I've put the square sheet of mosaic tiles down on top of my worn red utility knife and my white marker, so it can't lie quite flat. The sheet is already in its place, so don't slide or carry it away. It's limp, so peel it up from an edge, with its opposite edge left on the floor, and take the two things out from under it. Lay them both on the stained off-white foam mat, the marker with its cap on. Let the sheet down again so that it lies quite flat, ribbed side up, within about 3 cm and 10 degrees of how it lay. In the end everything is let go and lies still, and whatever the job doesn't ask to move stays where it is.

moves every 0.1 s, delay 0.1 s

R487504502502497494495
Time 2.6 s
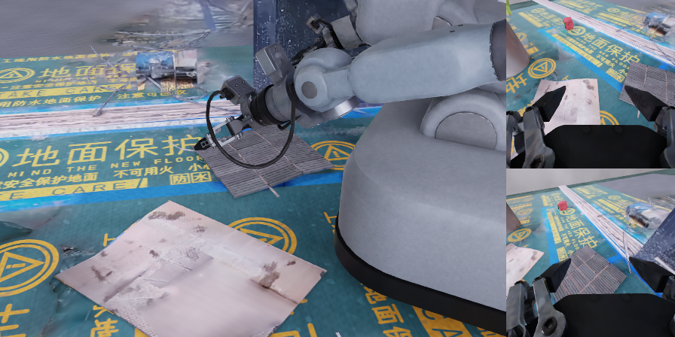C531 R519607560420555524529500596102e662537522 L479611467435559548559500581102e594534378

R473508505505494489495
R463505503507493490493
R465509498506493489495
R475517487505492488493e467527527
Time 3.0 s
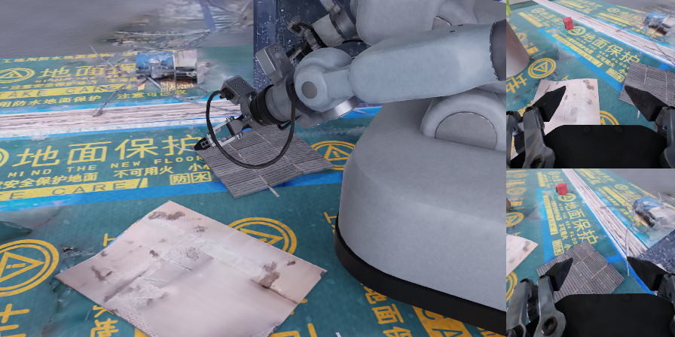C531 R510612561428566522521490597095e654546531 L479611467435559548559500581102e594534378

R482519482506492488495e473515544
R495523475506492487493
R502523473507490486495e440479627
R511524472508489485493e432480596
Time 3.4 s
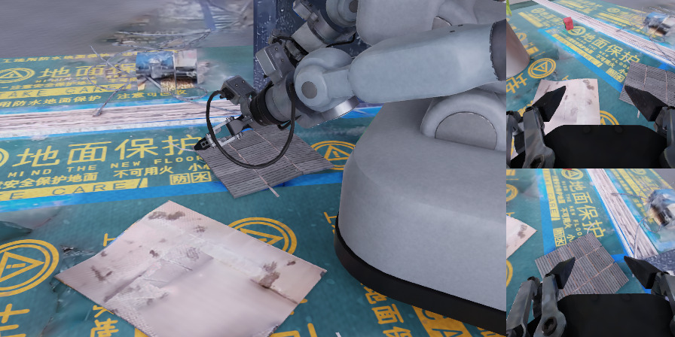C531 R505620553439576520511482598088e638550559 L479611467435559548559500581102e594534378

R512522475508489486495
R511520474507491487493
R512519476507491488495
R512519477506491488493
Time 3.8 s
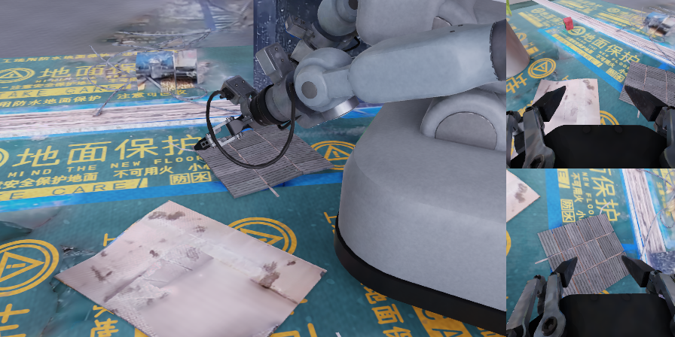C531 R511630543453586521494473596080e612545585 L479611467435559548559500581102e594534378

R513520478506491487495e436497512
R512520479507491488493e437498505
R512521481507491488495
R513523482506492488493
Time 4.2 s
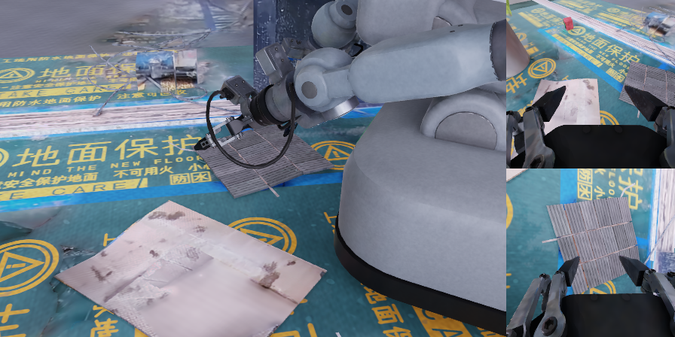C531 R517637534466591523480469593074e591544590 L479611467435559548559500581102e594534378

R513523484506492488495
R507514492504495493500e458495493
R503513496504496495500e467497492
R506517496505496493500
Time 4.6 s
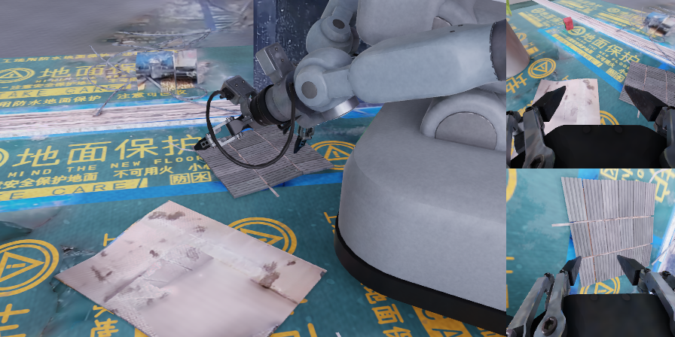C531 R523646526478594526466468588067e572545586 L479611467435559548559500581102e594534378

R507518492504496493500
R504511496502498496500e478496492
R502510499e478492497
R498510501
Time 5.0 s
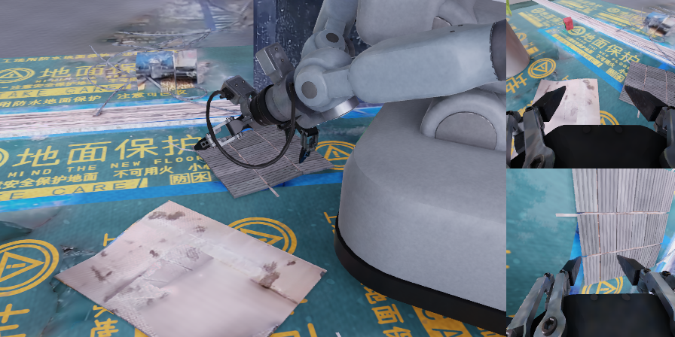C531 R525652524485594530460467585067e563545581 L479611467435559548559500581102e594534378

R501510501
R502509499e483494496
R502508498e477491495
R499507501
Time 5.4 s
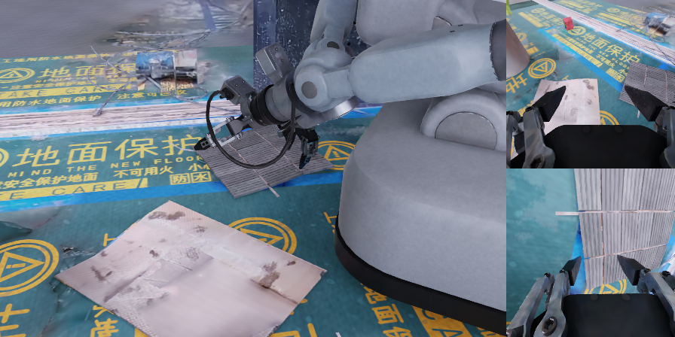C531 R526656523486594530460467585067e557544580 L479611467435559548559500581102e594534378

R500507502
R501507499e482493494
R501504498e482492495
R498501502
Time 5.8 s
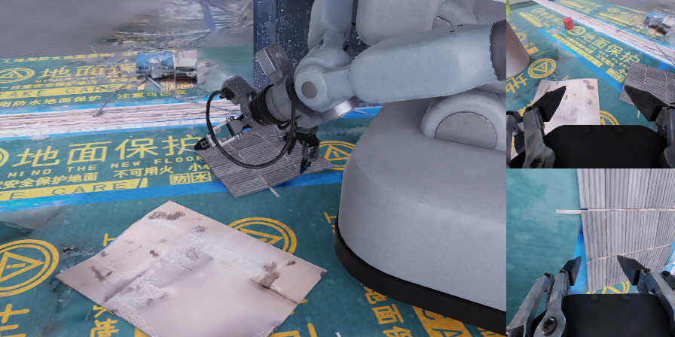C531 R526658523486594530460467585067e552542578 L479611467435559548559500581102e594534378

R500501502
hold
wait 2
R499505502
R498510504
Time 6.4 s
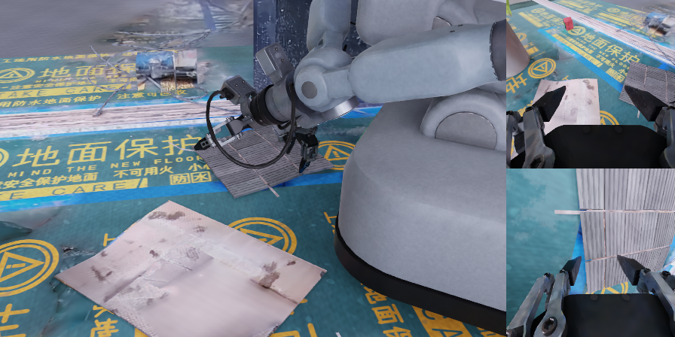C531 R526658524485594530459466585067e550541578 L479611467435559548559500581102e594534378

R497512506e487494495
R498512506e484493494
R495509506
R498508505
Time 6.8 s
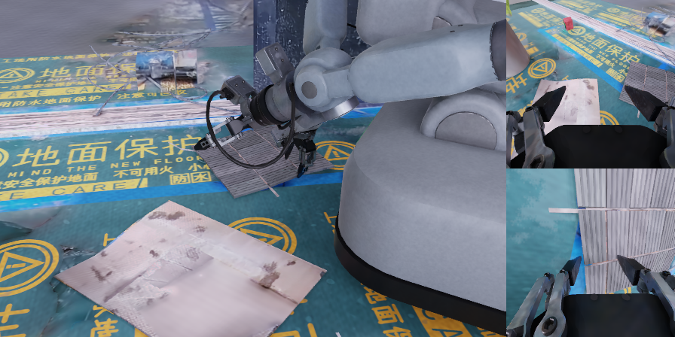C531 R525663525485594530459467585067e547539576 L479611467435559548559500581102e594534378

R499505501500499500491
R501504500500499500491
R501503499501500500484e492498494
R501503499501500500488e491498494
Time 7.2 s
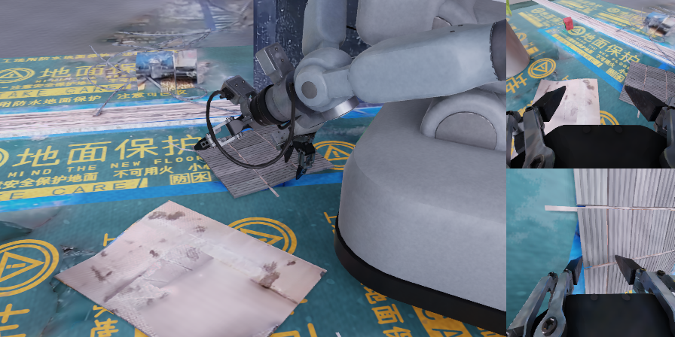C531 R525665526485594529459467585060e546540575 L479611467435559548559500581102e594534378

R498500499500499501479
R499500502500500501483
R499501503500501500486
R499501504501501500489
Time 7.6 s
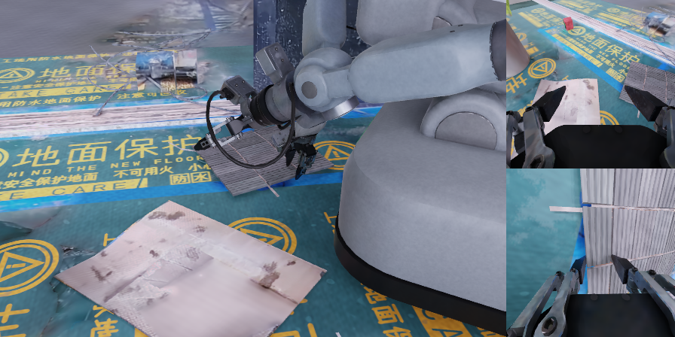C531 R525665524485594529458467585047e544539574 L479611467435559548559500581102e594534378

R499501504501501500489
R499501504501500500489
R500499503
R501497501
R502495500
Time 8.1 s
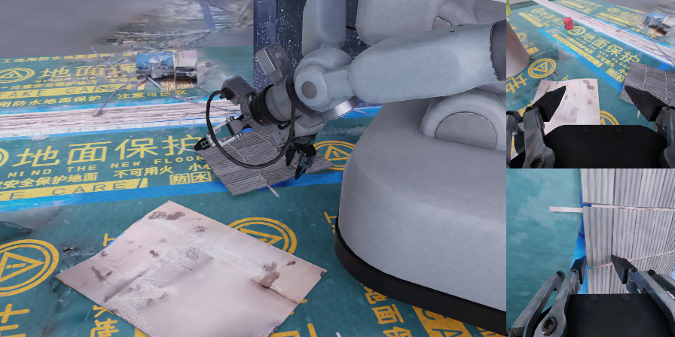C531 R525665524485594530459467585046e544539574 L479611467435559548559500581102e594534378

R501495500500501500460
R501494500500501500460
R501494500500500500462
R501492501501500500464e495494501
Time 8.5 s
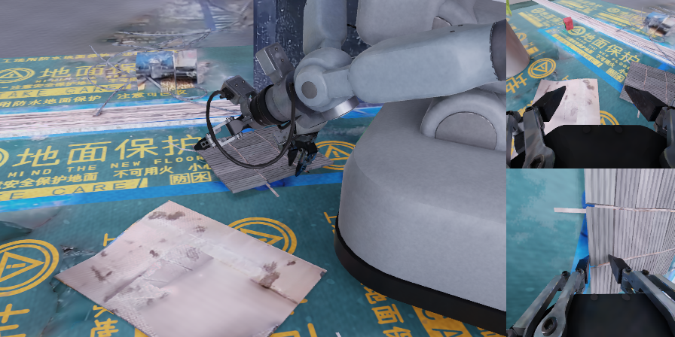C531 R526663523485594530459467585035e544539574 L479611467435559548559500581102e594534378

R501490501501501500467e494493501
R499488502500500500470
R499487502500500500473
R498484504501500500476
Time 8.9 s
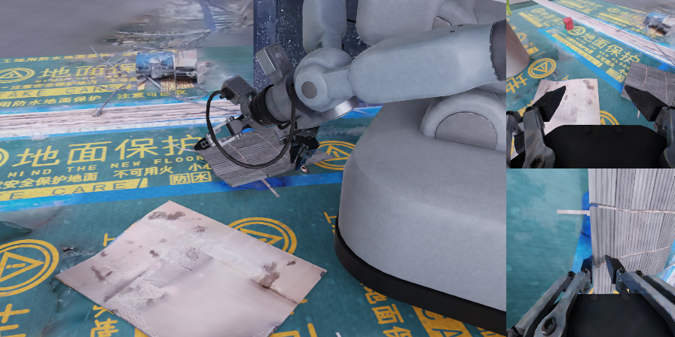C531 R526659523485594530459467585023e542536575 L479611467435559548559500581102e594534378

R498483506501500500479
R496482508500500500482
R495481510500500500484e492481510
R494481513500500500486e490478509
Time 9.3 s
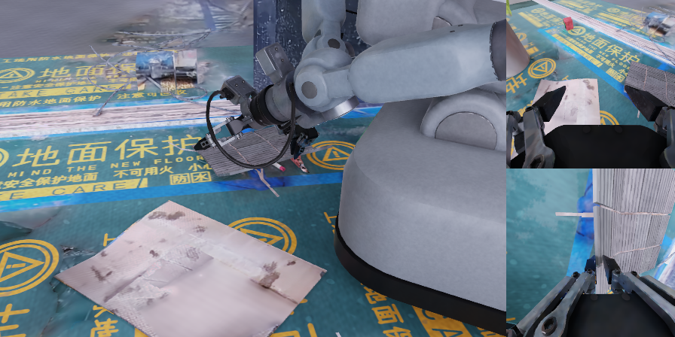C531 R526653524486594530459467585014e541532578 L479611467435559548559500581102e594534378

R493482514501500501487
R492484516501500501489
R492486517500500500490
R491489517500500500491e492477508
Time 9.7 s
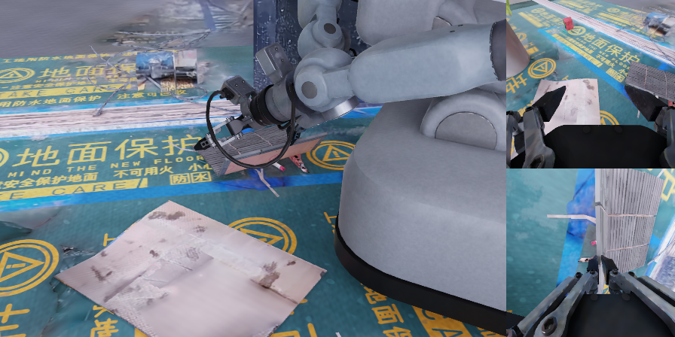C531 R523646529485594530459467585009e539525582 L479611467435559548559500581102e594534378

R491490517501500500492e490477505
R491493517496500498492
R492495515490500495493
R492497517491500496514
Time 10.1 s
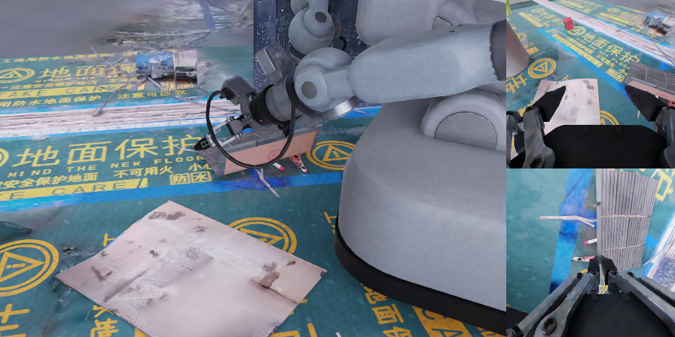C531 R520643534488596524457473586007e538515586 L479611467435559548559500581102e594534378

R492498516494501497509e497471509
R495499512498501498507e489476499
R494501509
R498506504499500500500
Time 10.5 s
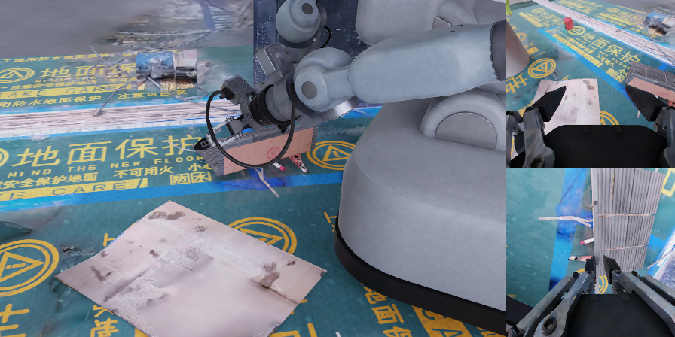C531 R518643539492598517457482589015e538506591 L479611467435559548559500581102e594534378

R498508504
R500507504e490494494
R501505501500500500484e487493491
R501503498500499500484
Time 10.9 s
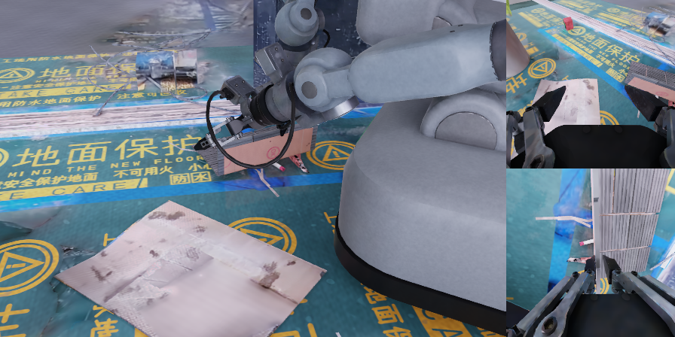C531 R518646539493599515457483589012e536505590 L479611467435559548559500581102e594534378

R501502499500500500492
R500501502501500500493
R500501503501500500494
R500501503501500500494
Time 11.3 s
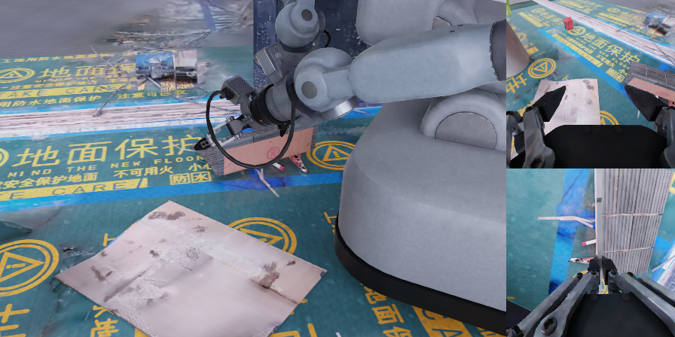C531 R518646538493599514457484589007e535504588 L479611467435559548559500581102e594535379

R500501503
R500501503
R500501503
R500500503
R500500503
R500500503
R500501503
R500500502
R500500503
R498486506 L502506513497502497494
R496472509499500499494 L504512526495505495494
R492464511497500499494 L505510535495506495489
R489463510496500500494 L507512533494505494492e473524505
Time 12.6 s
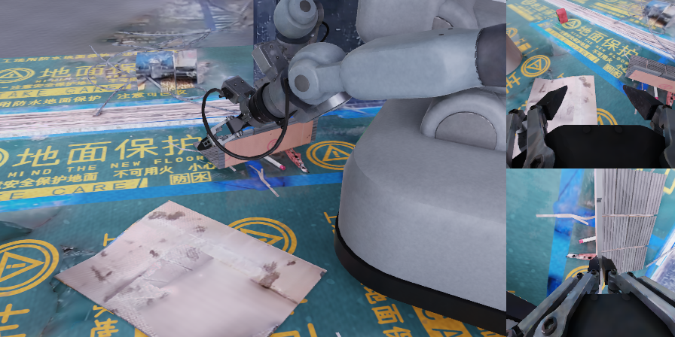C531 R518640542494599515457484589007e536498591 L481615473441566547563501578096e590539380

R487466514495500499494e506455509 L509512533495505494488e471524505
R486469517495500499494e504452506 L510512533495507494492
R484473523495500499494 L512514532494506494489
R484477524494500498494 L511513531494505495492
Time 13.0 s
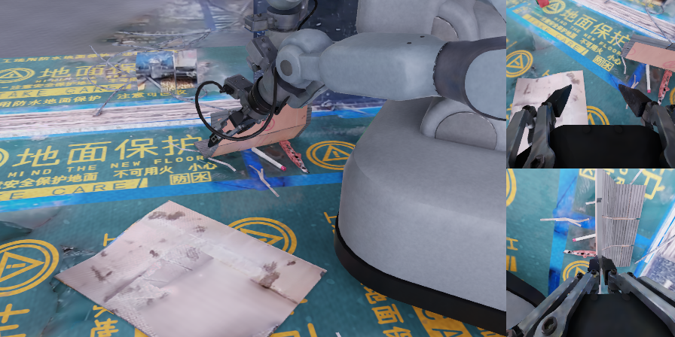C531 R514628549497600508457491590007e539482595 L485621485451575544569502573083e577549382

R483481526495500498494e507465501 L513513532495506494489e390512471
R481482528495500499494e501465496 L513514530493508494492e376508479
R482477527497499500494 L514515530492509495489e392507503
R483473526498500501494 L514514531493509496492
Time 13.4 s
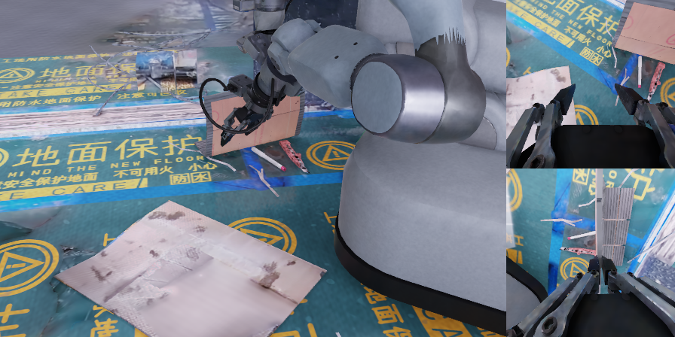C531 R509621560501600501456500590007e543470597 L491627497462583540573500568070e545554380

R485469521 L515514530493507495489
R486468519499500502494e505463491 L515514528493506495492e441505534
R486470517e499462486 L513514528494506496489
R485472518 L513515528495506496492
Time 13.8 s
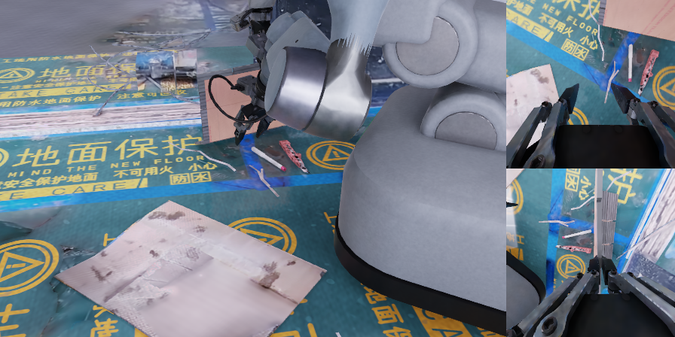C531 R505611569500600499457501590007e547459596 L498633508472590535579500562058e520557391

R487479515 L515516527497503497488e477506533
R488484512e495480487 L513516525499501500492e485506530
R490488508e490480483 L516517525499501501489
R491490507 L517518524499501500492
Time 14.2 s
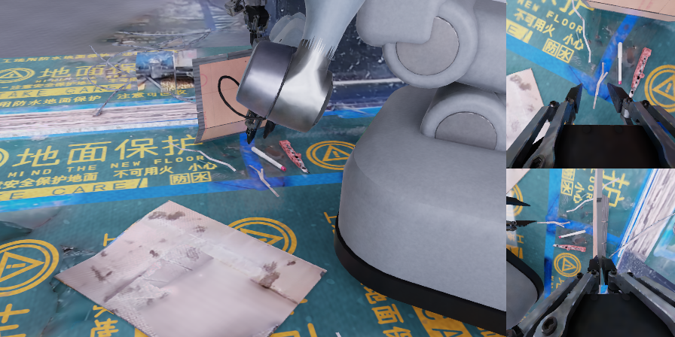C531 R502604576500600499456501590007e547450592 L504639519476591533581500559045e512560404

R493494503 L516518525500500500492e495506529
R495496498e491490487 L514519524e490503530
R496496496e488489484 L507511514
R496496496 L506511511
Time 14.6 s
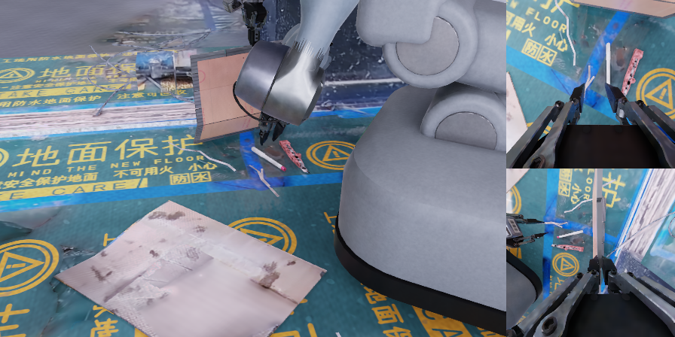C531 R501603578500600499457500590007e544447588 L511645529476591533581500559037e511563416

R497497497 L507513514e490499521
R497497496 L510512516e487498523
R498498496e494494491 L501507508
R498498497e493494490 L501507505
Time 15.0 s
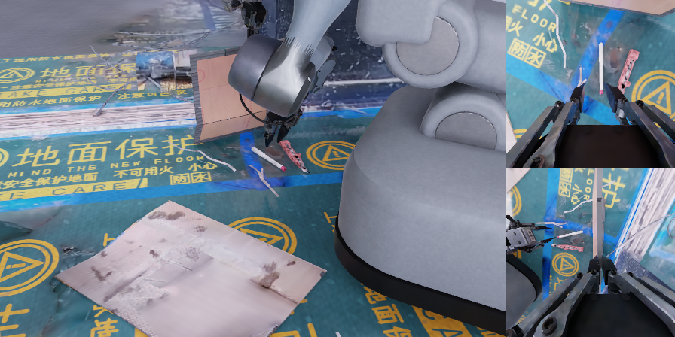C531 R500603578499600499456500590007e542446586 L514649534476591533581500559036e509563423

L502508507
L503507508e489496515
L501506506e486494514
L498504505
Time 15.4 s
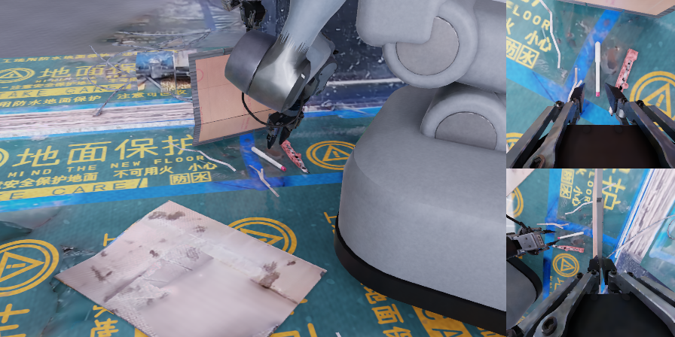C531 R500602577499600499456501590007e541445585 L515652537477592533581499559036e507563427

L501505505
L502505506
L502505505e495497510
L500503503e493497507
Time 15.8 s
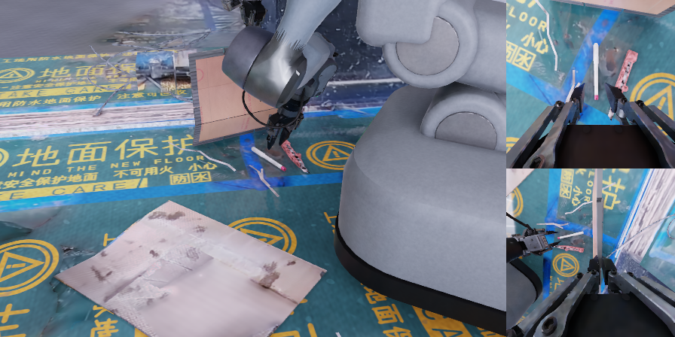C531 R500602577499600499456500590007e541445584 L516654539476592533581500559036e506562430

hold
hold
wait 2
L499507503
L498513506
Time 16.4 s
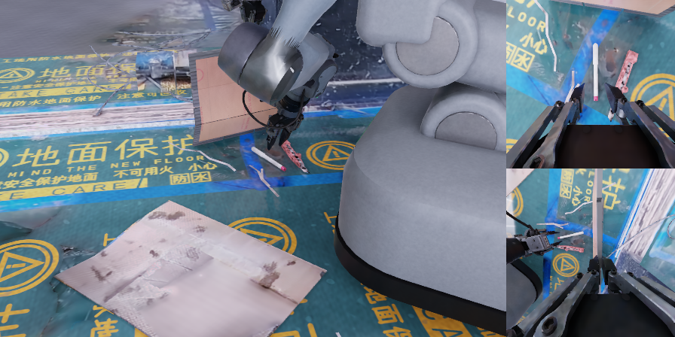C531 R500602577499600499456500590007e541445584 L515654540476591533581500559036e505561432

L495517506
L494517506
L494517506
L494517506
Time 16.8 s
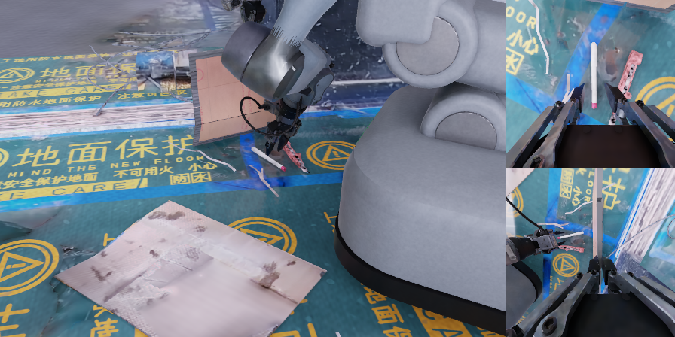C531 R500602577499600499456501590007e541445584 L515660543477591533581500558036e506562435

L494516505
L494515504
L496509502499499501464
L498503499499499501464
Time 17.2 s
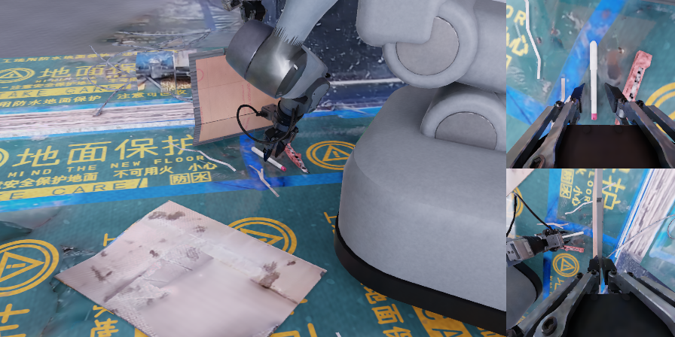C531 R500602577499600499456501590007e541445584 L513667545476591533581500559030e507562440

L500500500500500500476
L500500499500500500490
L500500499500500500490
L500500499500500500490
L500494500
L500488500
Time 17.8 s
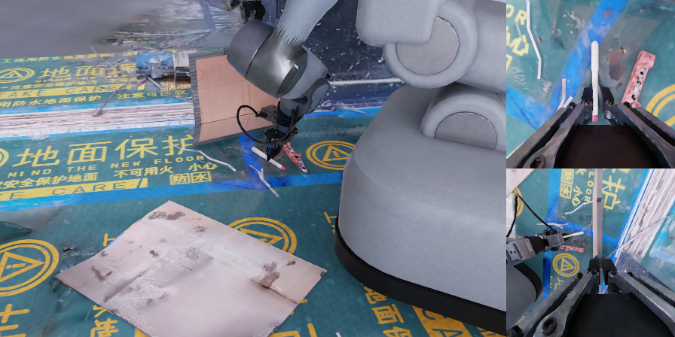C531 R500602577499600499456501590007e541445584 L513667545476592532581501559010e507562440

L503472496
L505458491
L505470497
L504487504
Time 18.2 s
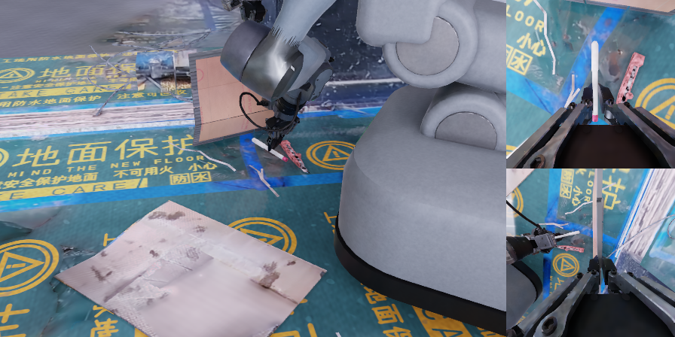C531 R500602577499600499456501590007e541445584 L514656542475592531581501559010e505562435

L500498501
hold
hold
L495496487500499500490
L491492475500498500490
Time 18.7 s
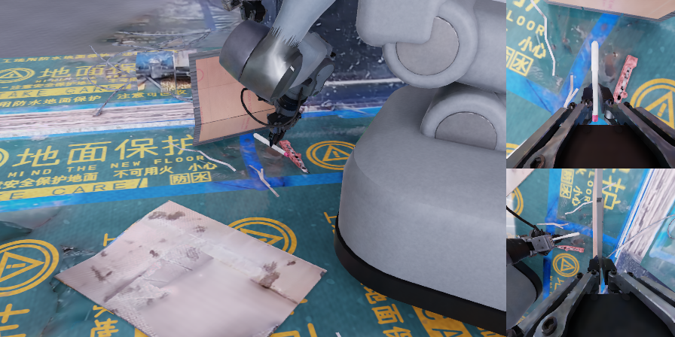C531 R500602577499600499456501590007e541445584 L514654542476591532581501559010e504561433

L489493469500497500490
L492492471501497499490
L492494470501497499490
L491495469500497500490
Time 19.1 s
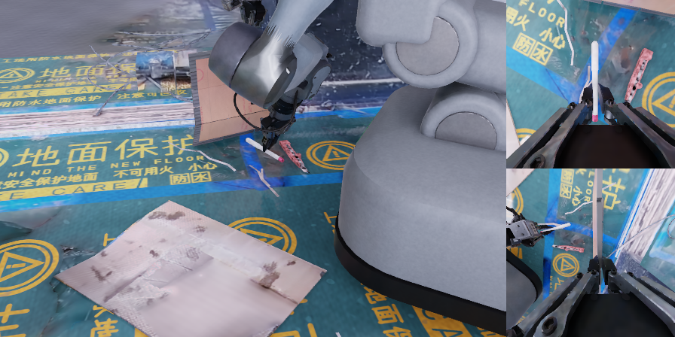C531 R500602577499600499456501590007e541445584 L509652531475592531579501562010e502559424

L492496470500497500490
L491496470
L491496469501498500490
L490497469501497500490
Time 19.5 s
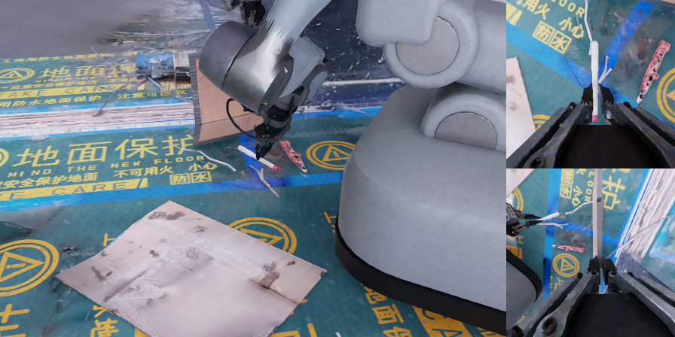C531 R500602577499600499456501590007e541445584 L504651516473592530576501565010e499555410

L492498470500497499490
L490498470500497500490
L490498470500497500490
L491499469500497500490e505488471
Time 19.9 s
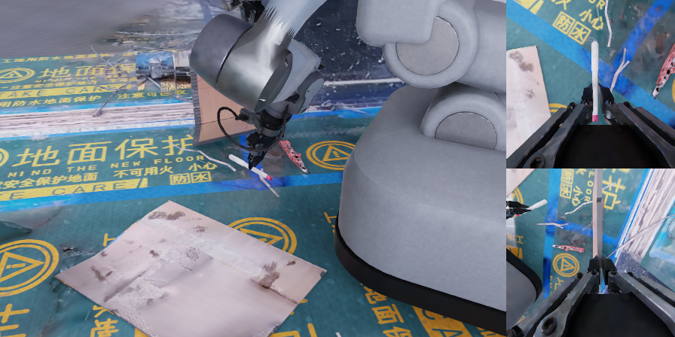C531 R500602577499600499456501590007e541445584 L500650503472592529573501569010e498550399

L490499469e507488471
L491501468500497499490
L490501468500497500490
L490500469500497500490
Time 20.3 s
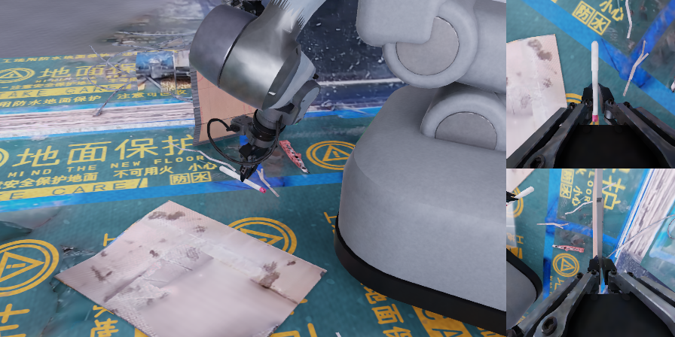C531 R500602577499600499456501590007e541445584 L495650490471592528570500571010e500544388

L491501468500497500490
L490502469500497500490
L490503468500497500490
L489503469
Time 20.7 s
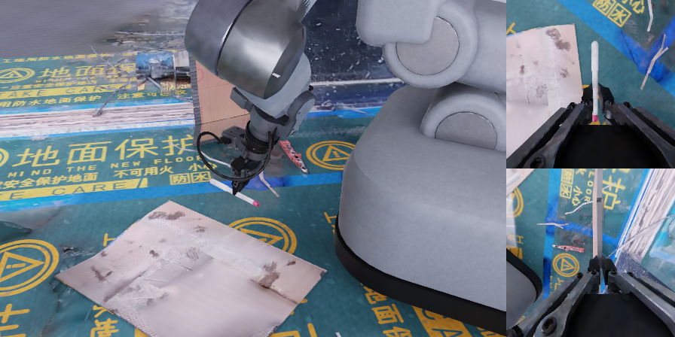C531 R500602577499600499456501590007e541445584 L491651477470592527567500574010e500537379

L490503468500498500490e508484480
L490504468500497500490e509485481
L490505467500496500490
L488506467499497501490
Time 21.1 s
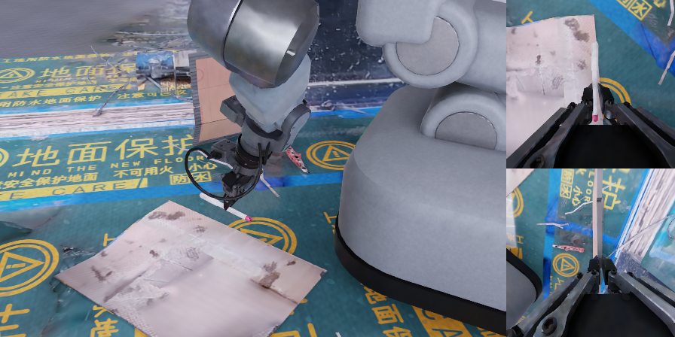C531 R500602577499600499456501590007e541445584 L487652466469592526565500576010e502531372

L488507467499497500490
L489507467500497500490
L488508466
L490510466499499500490
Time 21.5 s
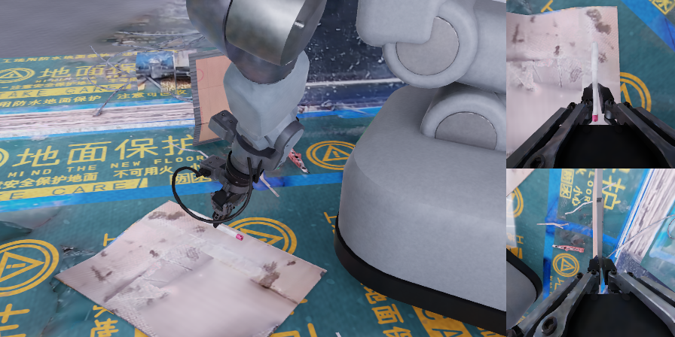C531 R500602577499600499456501590007e541445584 L482654452468591525561499579010e503524366

L490512468
L491513471
L494510479e506498495
L496509483e506501497
